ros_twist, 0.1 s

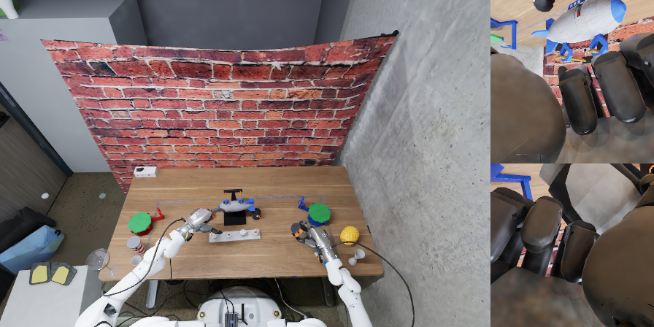R 513 -334 96, 47 51 -72, -88 35 -33, 65, tips -74 -127 230, -71 -211 230, -30 -140 134, -6 -137 140, 10 -146 127. L 517 87 205, 11 -57 -82, 98 -9 20, 91, tips -73 120 218, -76 229 216, -28 153 120, -7 157 116, 12 162 110. Camera -71 -41 1339, 65 0 -76, -2 -100 -1

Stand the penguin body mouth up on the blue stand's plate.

right_twist: {linear: {x: 0.065, y: -0.023, z: 0.023}, angular: {x: -1.33, y: -0.15, z: 0.39}}
right_gripper: {position: 0.022}
right_thumb: {thumb_x: 0.000, thumb_y: 0.000, thumb_z: 0.000}
right_index: {index_x: 0.000, index_y: 0.000, index_z: 0.000}
right_middle: {middle_x: 0.000, middle_y: 0.000, middle_z: 0.000}
right_ring: {ring_x: 0.000, ring_y: 0.000, ring_z: 0.000}
right_little: {little_x: 0.000, little_y: 0.000, little_z: 0.000}
left_twist: {linear: {x: 0.000, y: 0.000, z: 0.000}, angular: {x: 0.00, y: 0.00, z: 0.00}}
left_gripper: {position: 0.093}
left_thumb: {thumb_x: 0.000, thumb_y: 0.000, thumb_z: 0.000}
left_index: {index_x: 0.000, index_y: 0.000, index_z: 0.000}
left_middle: {middle_x: 0.000, middle_y: 0.000, middle_z: 0.000}
left_ring: {ring_x: 0.000, ring_y: 0.000, ring_z: 0.000}
left_little: {little_x: 0.000, little_y: 0.000, little_z: 0.000}
